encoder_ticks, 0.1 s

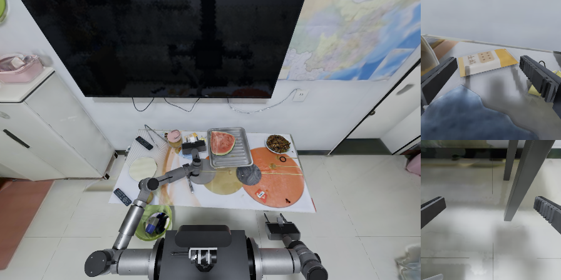R joints 42 -71 -64 -141 31 46 0, 251 -406 -89, 78 -1 -63, 0 -100 1, 92. L joints -8 106 43 -46 -52 56 -105, 750 116 54, 90 18 -40, 20 -98 1, 66. Camera -46 -18 1027, 63 0 -78, 0 -100 0
2522,1238,1314,441,2399,2575,2043,92,1962,3248,2533,1522,1454,2681,854,66

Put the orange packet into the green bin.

2522,1238,1314,441,2399,2575,2043,92,1991,3245,2552,1576,1450,2638,873,25
